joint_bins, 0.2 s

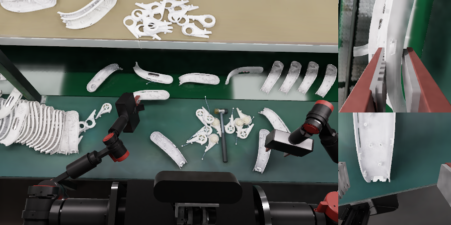R joints 148 -43 -123 -115 82 128 69, 262 -385 128, 0 -1 -100, -27 -96 1, 66. L joints -94 -76 148 -116 29 65 22, 496 186 90, 80 -25 -55, -59 -17 -79, 10. Camera -23 56 1202, 38 -1 -92, 2 -100 1

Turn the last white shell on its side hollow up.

128 128 128 128 128 128 128 238 132 127 138 133 146 112 144 0
